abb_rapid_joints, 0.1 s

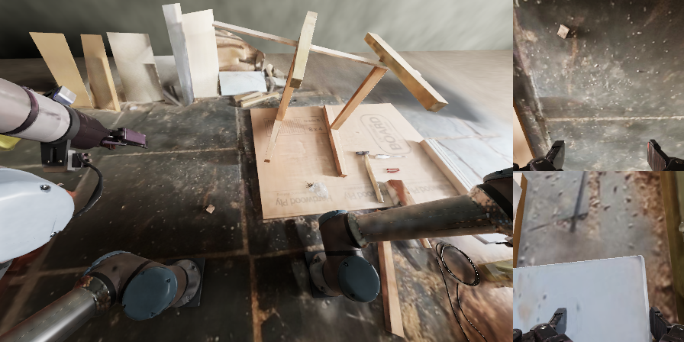R joints -2 -55 85 -132 -88 -184, 119 -1047 106, 2 -20 -98, -100 -5 -1, 88. L joints 72 -126 112 -102 -82 -16, 372 365 435, 46 -1 -89, -1 100 -1, 88. Camera 71 16 771, 51 -5 -86, -5 -100 3
T_ROB_R: MoveAbsJ [-1.8,-55.0,84.5,-131.9,-88.3,-183.9], vmax, fine, tool0;
T_ROB_R: g_MoveTo 87.5;
T_ROB_L: MoveAbsJ [72.4,-126.3,112.3,-101.9,-82.1,-15.8], vmax, fine, tool0;
T_ROB_L: g_MoveTo 87.5;

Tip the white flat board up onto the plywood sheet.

T_ROB_R: MoveAbsJ [0.6,-56.0,82.3,-128.7,-91.2,-182.1], vmax, fine, tool0;
T_ROB_L: g_MoveTo 87.6;
